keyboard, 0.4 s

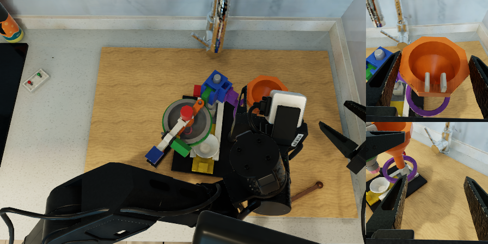R 266 460 182, -60 24 76, 79 2 62, 60. L 144 449 216, 15 24 96, 99 0 -15, 70. Camera 706, 0 93 36, 100 0 0

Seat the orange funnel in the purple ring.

L> a1 f37 s1 x15
